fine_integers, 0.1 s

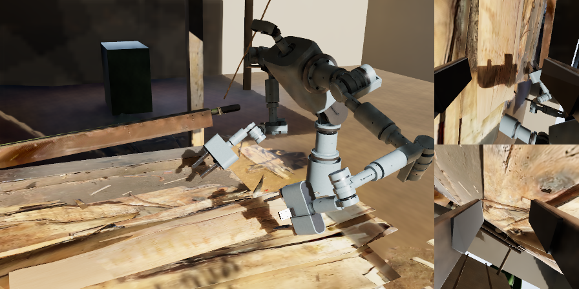R 458 -41 125, 80 -4 -60, -34 80 -50, 57. L 408 586 222, 27 -82 -50, 16 -47 87, 88. Camera 1007 1670 906, -33 -88 -34, -94 35 0
45829,-4133,12506,-6879,21400,-3963,5719,40845,58644,22229,20737,3417,1921,8782

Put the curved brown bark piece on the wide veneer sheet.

51779,-13540,9721,-2793,23448,-4012,5550,40851,58643,22235,20739,3411,1926,8797
